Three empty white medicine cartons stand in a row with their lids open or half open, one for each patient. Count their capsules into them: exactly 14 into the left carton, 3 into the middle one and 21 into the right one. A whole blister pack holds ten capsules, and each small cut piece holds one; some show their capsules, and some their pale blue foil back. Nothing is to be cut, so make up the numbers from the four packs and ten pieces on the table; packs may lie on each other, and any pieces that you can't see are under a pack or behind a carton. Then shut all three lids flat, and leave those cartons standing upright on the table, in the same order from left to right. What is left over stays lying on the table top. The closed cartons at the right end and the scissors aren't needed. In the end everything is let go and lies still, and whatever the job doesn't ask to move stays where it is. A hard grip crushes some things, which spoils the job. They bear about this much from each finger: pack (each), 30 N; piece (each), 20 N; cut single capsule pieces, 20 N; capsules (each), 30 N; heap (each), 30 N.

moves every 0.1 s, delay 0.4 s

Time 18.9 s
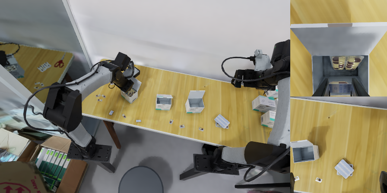C559 R605643352502588547600502493098 L479693377525592530575501434025

L502516505
L501511504
L501509503
L500504501499500501514
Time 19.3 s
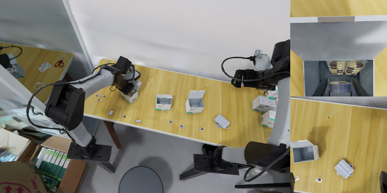C559 R605643352502588547600502493098 L480700377525592529575501434025

L499499499498500501510
L495484497497498501505
L492468495495497501500
L476457493491489502500
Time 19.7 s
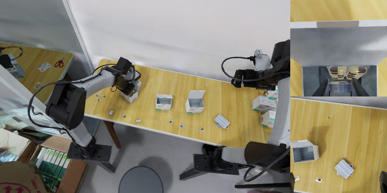C559 R605643352502588547600502493098 L481700378526592531575501434029

L461453490487483503500
L436478483482476505500
L420505476478473507500
L417533471477474508500
